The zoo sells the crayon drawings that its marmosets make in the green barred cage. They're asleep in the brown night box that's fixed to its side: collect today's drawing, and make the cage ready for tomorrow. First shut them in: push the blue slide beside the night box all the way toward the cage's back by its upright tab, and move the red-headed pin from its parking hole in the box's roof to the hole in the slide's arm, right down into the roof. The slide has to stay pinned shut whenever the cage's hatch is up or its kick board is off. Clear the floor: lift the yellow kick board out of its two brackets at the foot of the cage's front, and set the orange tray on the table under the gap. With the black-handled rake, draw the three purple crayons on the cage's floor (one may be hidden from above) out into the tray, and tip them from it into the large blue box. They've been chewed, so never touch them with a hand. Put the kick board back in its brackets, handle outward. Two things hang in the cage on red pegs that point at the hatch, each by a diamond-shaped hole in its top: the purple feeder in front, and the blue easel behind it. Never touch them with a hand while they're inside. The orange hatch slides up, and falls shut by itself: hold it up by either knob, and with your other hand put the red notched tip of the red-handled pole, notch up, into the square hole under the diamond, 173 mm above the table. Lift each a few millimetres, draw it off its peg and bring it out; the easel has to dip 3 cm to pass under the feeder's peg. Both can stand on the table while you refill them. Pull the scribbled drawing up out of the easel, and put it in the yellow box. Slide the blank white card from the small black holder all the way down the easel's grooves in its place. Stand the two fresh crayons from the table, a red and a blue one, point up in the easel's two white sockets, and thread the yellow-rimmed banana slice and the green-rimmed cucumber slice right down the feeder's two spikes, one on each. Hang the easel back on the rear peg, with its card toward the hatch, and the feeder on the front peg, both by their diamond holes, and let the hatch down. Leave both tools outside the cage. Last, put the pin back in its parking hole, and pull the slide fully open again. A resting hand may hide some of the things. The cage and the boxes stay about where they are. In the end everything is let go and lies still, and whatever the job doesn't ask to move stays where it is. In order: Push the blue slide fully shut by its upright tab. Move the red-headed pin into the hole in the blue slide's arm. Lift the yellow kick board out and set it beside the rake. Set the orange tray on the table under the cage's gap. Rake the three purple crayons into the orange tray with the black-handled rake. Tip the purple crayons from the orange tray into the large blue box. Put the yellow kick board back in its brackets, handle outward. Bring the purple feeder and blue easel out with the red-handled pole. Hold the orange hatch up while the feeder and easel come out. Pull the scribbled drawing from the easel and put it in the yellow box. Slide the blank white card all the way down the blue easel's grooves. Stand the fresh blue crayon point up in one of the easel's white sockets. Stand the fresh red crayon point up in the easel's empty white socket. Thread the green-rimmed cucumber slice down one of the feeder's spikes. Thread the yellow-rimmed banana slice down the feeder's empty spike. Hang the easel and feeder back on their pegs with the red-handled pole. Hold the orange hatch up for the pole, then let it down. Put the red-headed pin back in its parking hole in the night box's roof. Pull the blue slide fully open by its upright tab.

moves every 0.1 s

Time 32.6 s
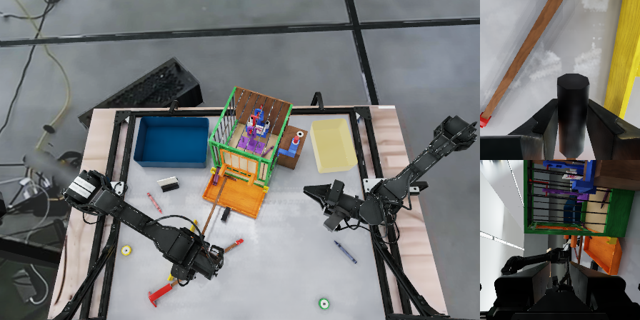C567 R542710316412515544518598501026 L463744283507599515407501537020

L515498521
L512498525
L510499526
L510498525501501500490
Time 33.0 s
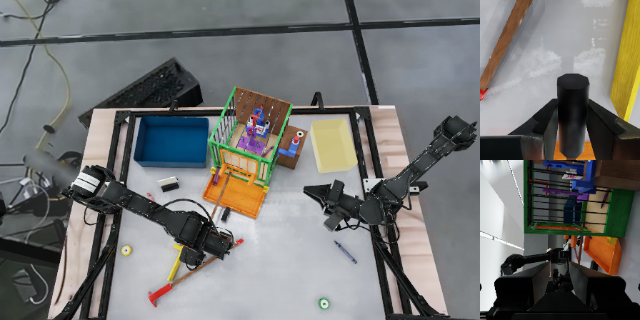C567 R542710316412515544518598501026 L468743293506599515407500537020

L500499517
L491499508
L486501503
L486501503
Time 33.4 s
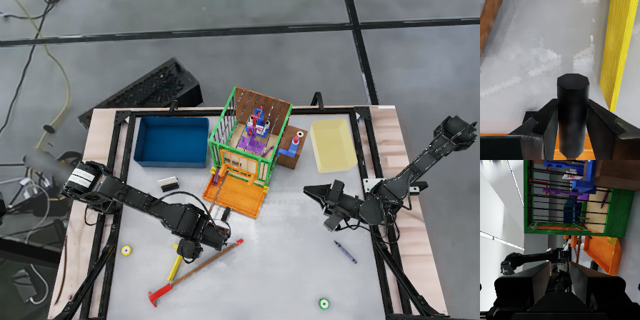C567 R542710316412515544518598501026 L466743296506599515408500538020

L491501502
L497500500
L499500496
L497500493
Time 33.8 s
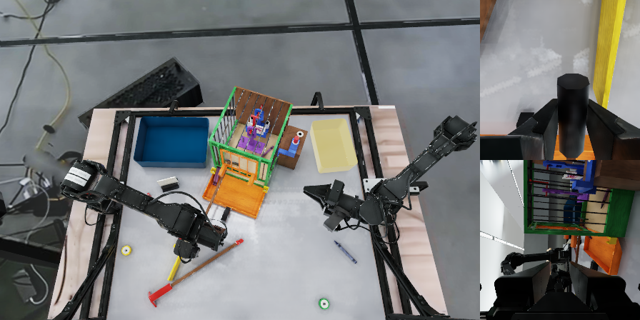C567 R542710316412515544518598501026 L463743296507599515408500538020

L497501492
L497503492
L496504493
L497504493
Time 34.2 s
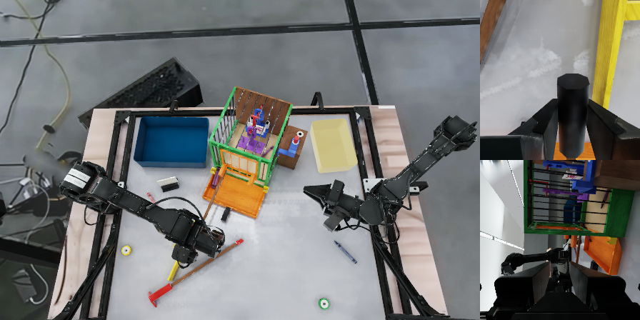C567 R542710316412515544518598501026 L462743293507599515408501538020

L498502496
L499502498
hold
hold
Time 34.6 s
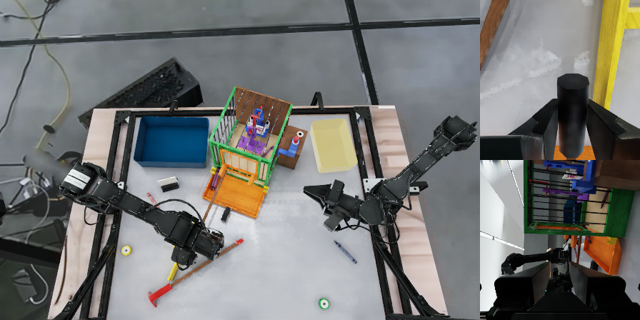C567 R542710316412515544518598501026 L462744292507599515408501538020

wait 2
L508499504
L516497507
L528497509
L535497510
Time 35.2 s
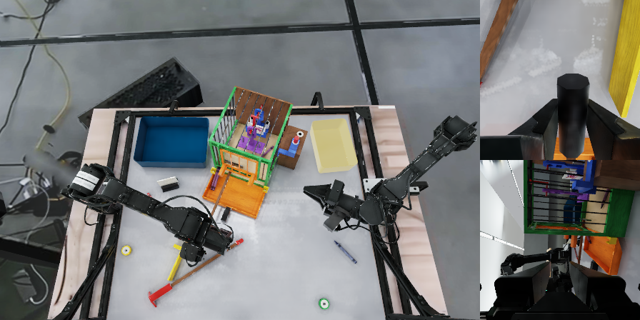C567 R542710316412515544518598501026 L470743295507599515407500538020

L539498517
L541498524
L540499530
L539499532
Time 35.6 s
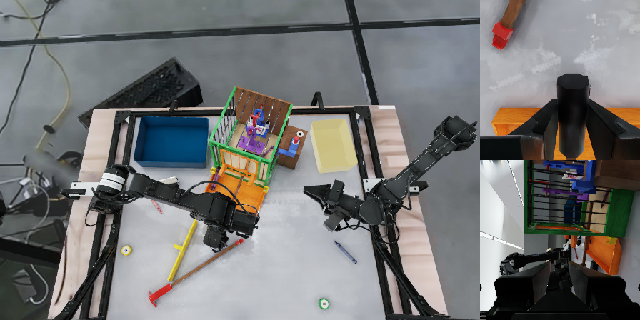C567 R542710316412515544518598501026 L484743303506599515407500538020

L535498535
L533498537
L527501533500500499490
L522503529
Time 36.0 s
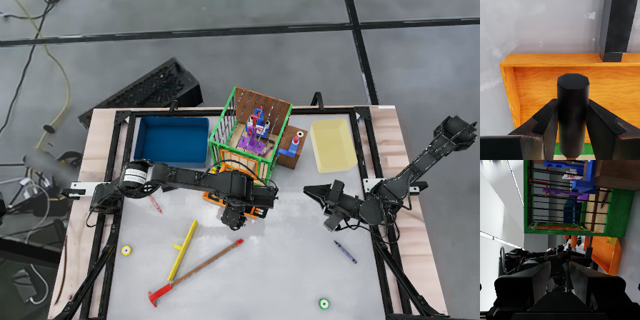C567 R542710316412515544518598501026 L497744319506599515407500538020

L512508515
L505512505
L500509500
L500503499
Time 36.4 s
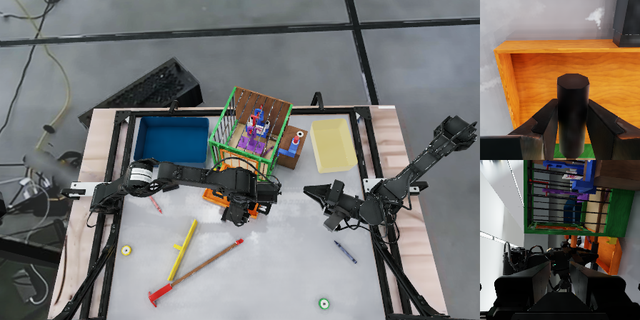C567 R542710316412515544518598501026 L499747321507599515407500538020

L497500490
L493500480
L489501473
L488500471
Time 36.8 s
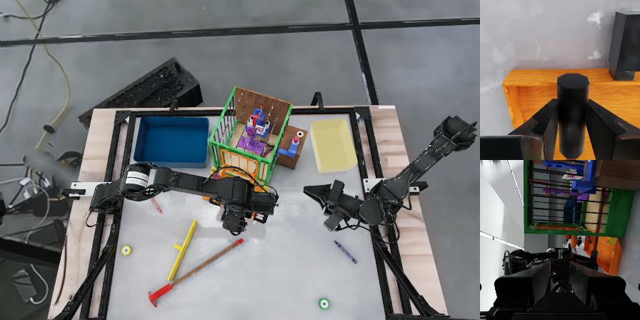C567 R542710316412515544518598501026 L497748315506599515408500538020

L488500471
L488500471
L488500471
L488500471
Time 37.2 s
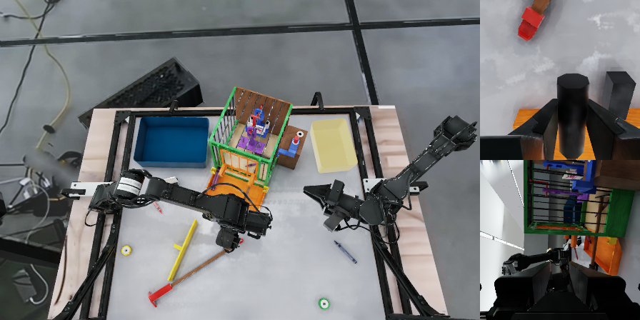C567 R542710316412515544518598501026 L492748302506599515408500538020

L488500471
L488499471
L488499472
L488499471
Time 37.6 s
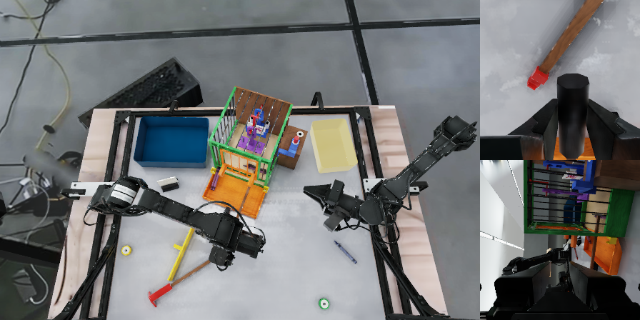C567 R542710316412515544518598501026 L487747290507599515408501538020

L488499471499500500490
L488500471
L488499473
L489497473
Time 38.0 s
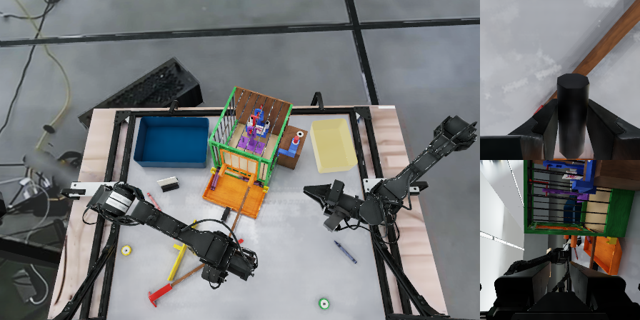C567 R542710316412515544518598501026 L483747279507599515408501538020

L491492480499500501490
L494488487498500501490
L497491495
L499496498
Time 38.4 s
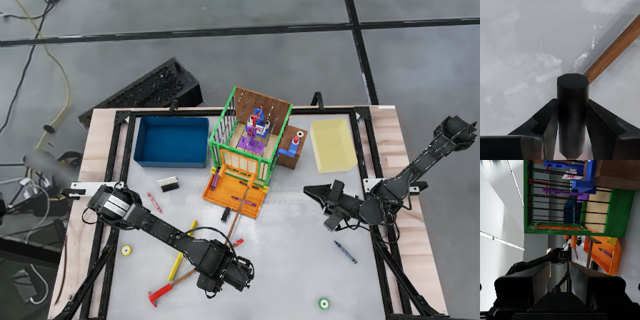C567 R542710316412515544518598501026 L480744274506599513408500538020

hold
hold
hold
hold
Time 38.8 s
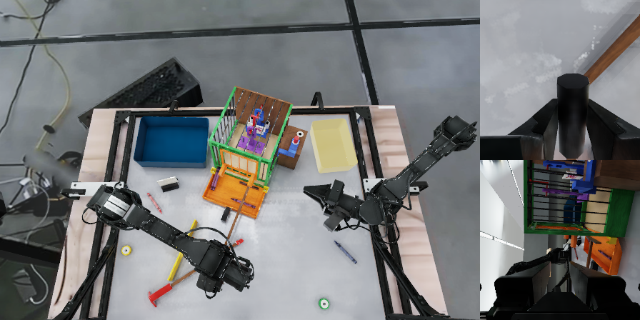C567 R542710316412515544518598501026 L480744274506599513408500538020

hold
hold
hold
L496497491
L491494481
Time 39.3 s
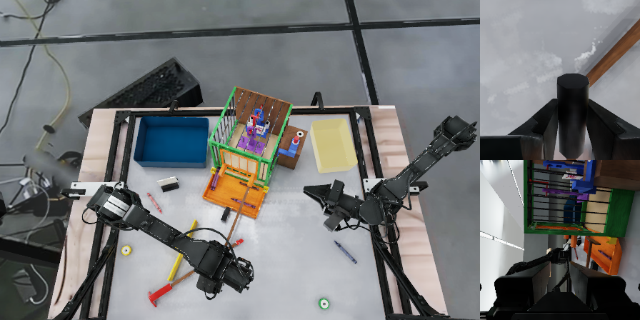C567 R542710316412515544518598501026 L481743274507599513408501538020

L470492482
L452492488
L441493494
L440494495500500501490
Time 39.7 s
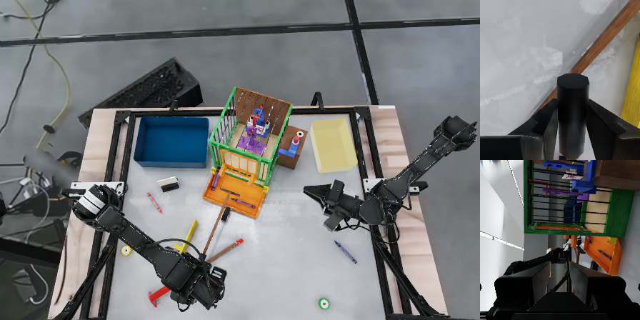C567 R542710316412515544518598501026 L461739267507599513408501538020

L438500495
L438503495
L439510494
L441515493501499501490
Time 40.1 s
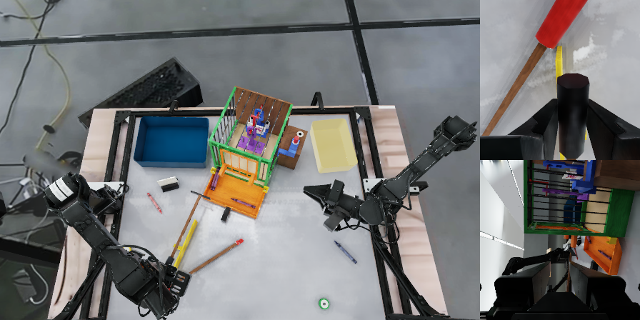C567 R542710316412515544518598501026 L437740265507599514408501538020

L451528491
L460537491
L479536495
L492530498
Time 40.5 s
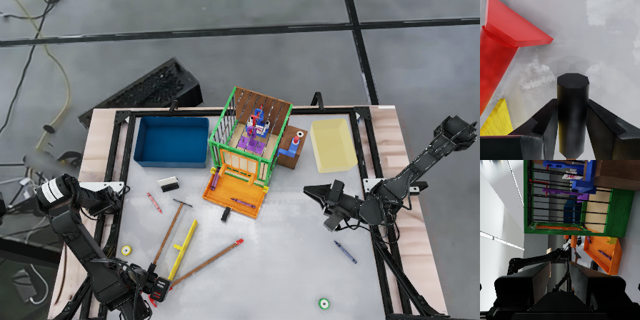C567 R542710316412515544518598501026 L424753262507599514407501537020

L500518500
L500510500
L500504500
L499504501
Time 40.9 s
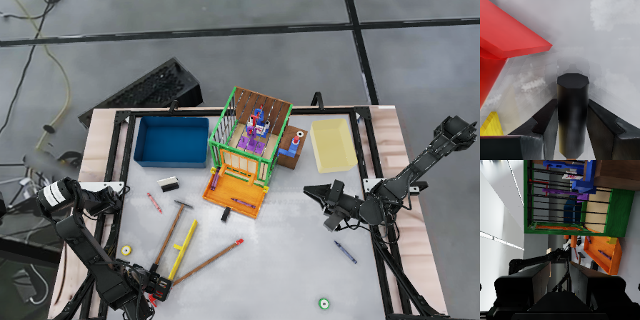C567 R542710316412515544518598501026 L424757262507599514407501537020

L499502501500500500516
L500501501500500500516
L500501501500500501515
hold
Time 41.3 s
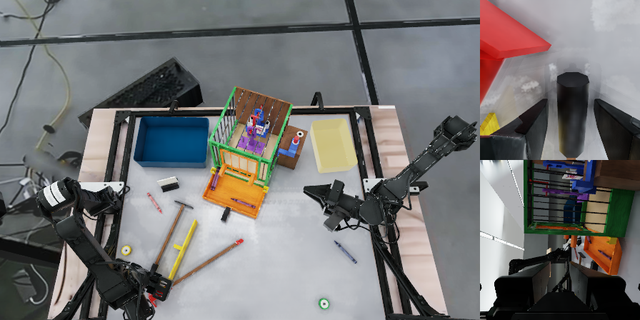C567 R542710316412515544518598501026 L424757262506599514407501537035

hold
hold
hold
L499491499
L499482498
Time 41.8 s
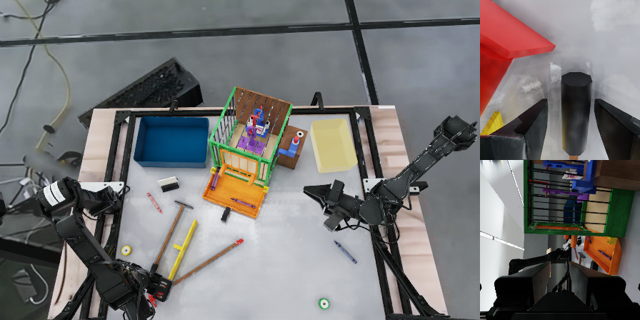C567 R542710316412515544518598501026 L425756261507599513407501537035

L498478497
L498478498
L503483505499492496500
L508487512497485492500
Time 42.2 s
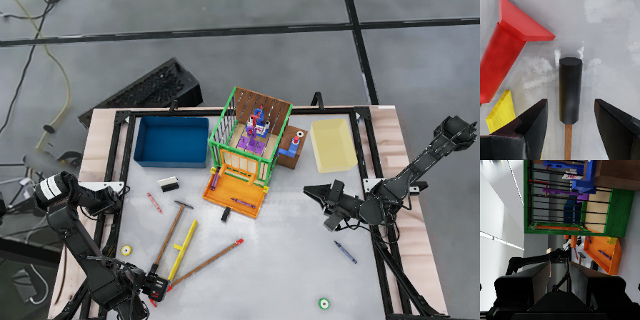C567 R542710316412515544518598501026 L424748261507599513407502536035

L514486523494473486500
L519481529492465482500
L521481532492461480494
L521482533492460480494
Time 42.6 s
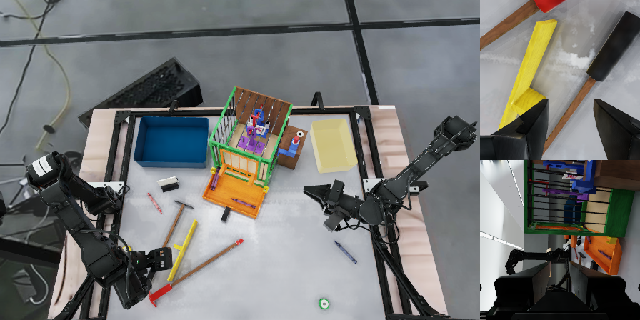C567 R542710316412515544518598501026 L431740273528595512406529485032

L521485534491460480494
L521487534491460480500
L521491534491460480495
L521493534491461480500
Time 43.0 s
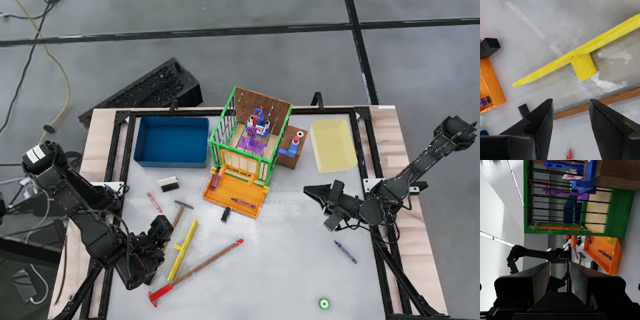C567 R542710316412515544518598501026 L439736284544588520434546441027

L521496534491461479495
L520498534492461479500
L520501534491460480500
L520504534491460480500
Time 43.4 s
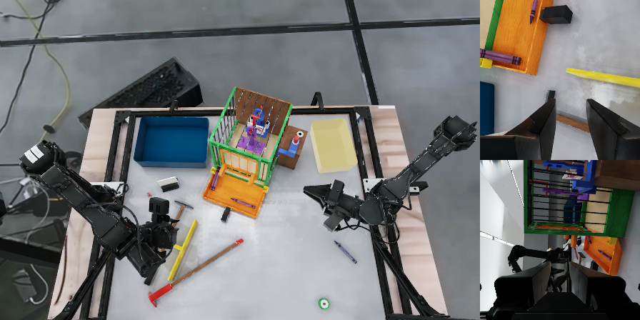C567 R542710316412515544518598501026 L448735299553575540497548412023

L520507534491461480500
L520509533491461479500
L520513534491460479495
L520515534491460479495
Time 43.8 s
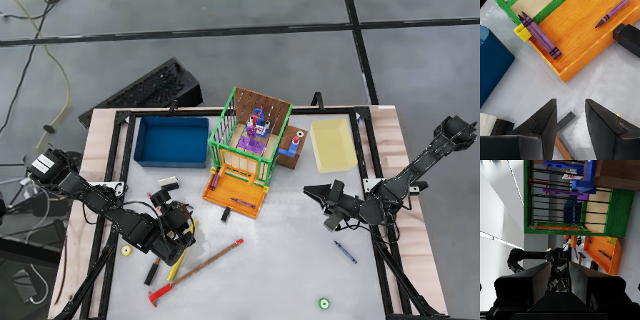C567 R542710316412515544518598501026 L456739312546566559556530423020

L520517533491461479500
L520519532491462480500
L515516525493470484500
L511511519495477488500
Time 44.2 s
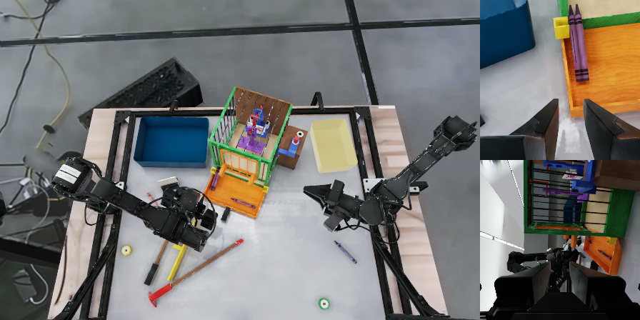C567 R542710316412515544518598501026 L463745323532563571589506454019

L506506509498489494500
L502502503499496499500
hold
hold
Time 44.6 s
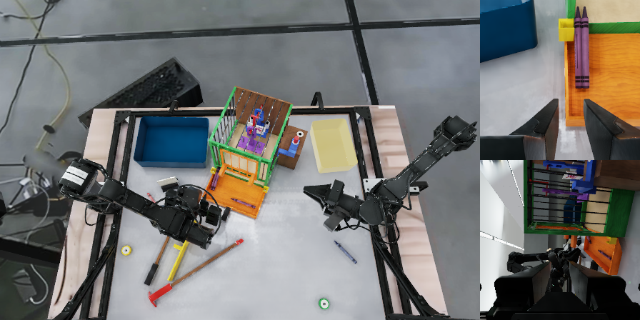C567 R542710316412515544518598501026 L465747325529563572593501462018

hold
hold
hold
L501506506
L503510511501501499500
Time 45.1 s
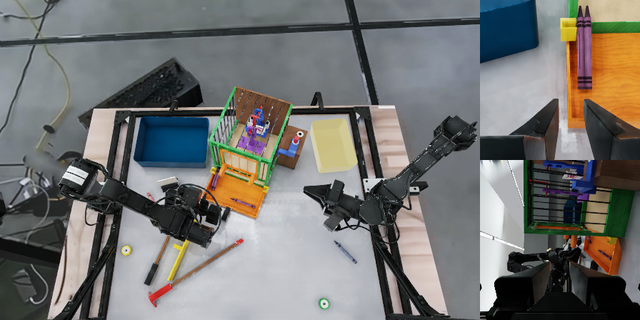C567 R542710316412515544518598501026 L464748326528563572593501463018

L504512513
L505511513
L505510513
L505509511
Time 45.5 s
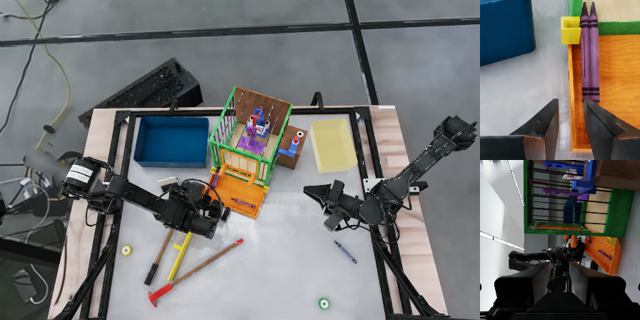C567 R542710316412515544518598501026 L466752331529562573592501462018

L503506506500500500481
L501503503500499500481
L500500500500500500492
hold
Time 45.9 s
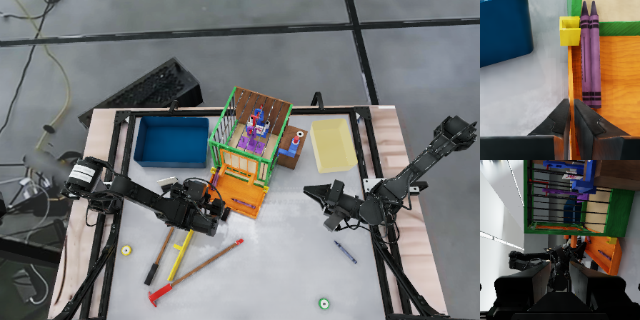C567 R542710316412515544518598501026 L467753333529562573592501462003

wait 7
L496501492
L493501484
L491499478
L491498478
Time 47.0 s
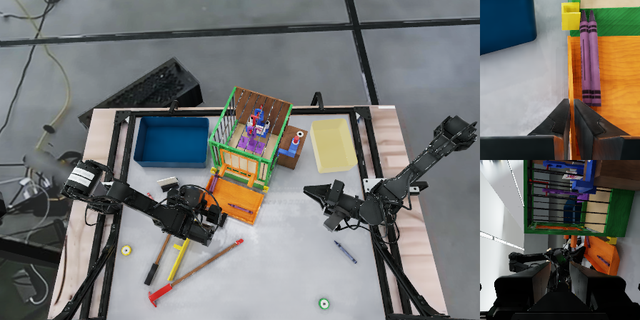C567 R542710316412515544518598501026 L464753326529562573592501462003

L487483485
L483469493
L476461499499502500497
L469462501499505500497
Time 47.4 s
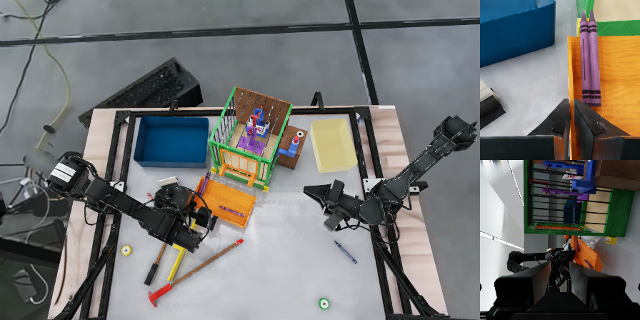C567 R542710316412515544518598501026 L456742323530563572592502460003

L461465505498509500497
L456467508498511500497
L453470511498510501497
L453470513497508501497
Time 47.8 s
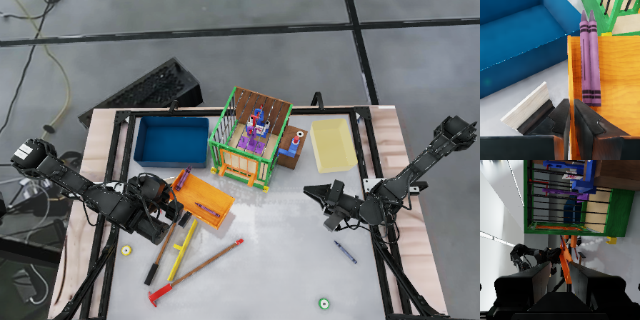C567 R542710316412515544518598501026 L438729326539566565585501448003

L453473519496501501497
L453476525496494501497
L461484530496484501497
L469491532496476501497
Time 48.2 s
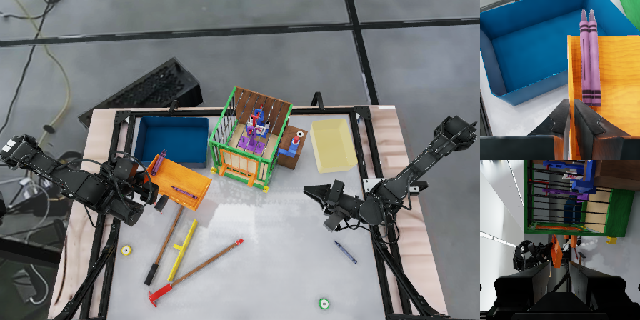C567 R542710316412515544518598501026 L421721337529570566591501459003

L481497530497472501497
L488501528497471500497
L496506525497471499497
L501510523498471500497
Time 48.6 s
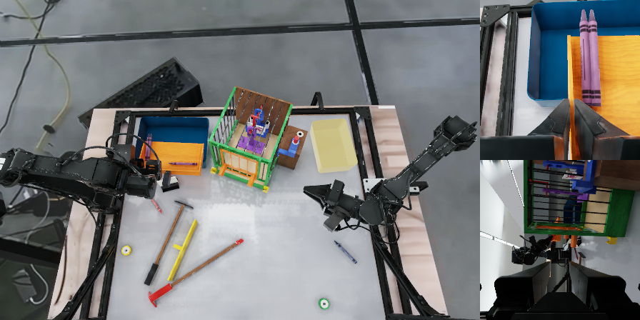C567 R542710316412515544518598501026 L416722347501573568600501498003

L504511522498471500497
L504510522497471499497
L503507519489478497497
L502505514482484494497
